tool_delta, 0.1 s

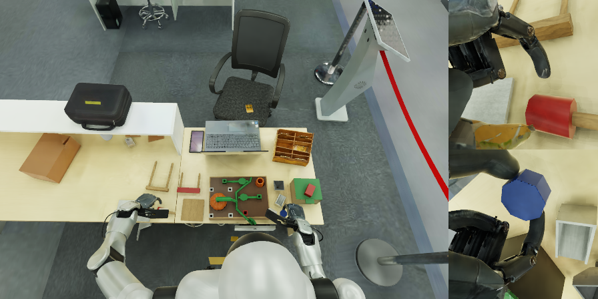R 300 1245 262, -19 98 8, 14 -6 99, 34, tips 27 108 126, 18 149 136, 2 107 74, -20 110 78, -39 109 74. L -365 1251 296, 15 96 -23, -12 -22 -97, 49, tips 55 -104 119, 62 -160 129, 28 -105 68, 7 -114 72, -12 -119 68. Camera 1291, -1 89 46, 100 1 0

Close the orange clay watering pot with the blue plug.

R499500499500500500466m500500500r500500500 L500500500500500500503t500500500i500501500
